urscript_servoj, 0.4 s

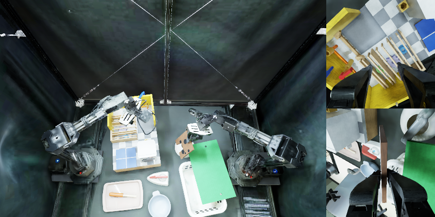R joints -35 -12 20 33 68 34, 95 -121 236, -28 47 -84, 15 -84 -52, 8. L joints 36 0 -5 -5 92 60, 203 170 261, -4 -9 -100, -90 43 0, 40. Camera -218 11 1244, 44 0 -90, 2 -100 0
servoj([-0.6094, -0.2053, 0.3518, 0.5674, 1.1900, 0.6021]) # right
rq_move(223) # right
servoj([0.6264, 0.0048, -0.0868, -0.0795, 1.6019, 1.0459]) # left
rq_move(88) # left

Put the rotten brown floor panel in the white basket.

servoj([-0.3771, -0.2197, 0.2874, 0.3813, 1.2714, 0.8941]) # right
rq_move(255) # right
rq_move(85) # left
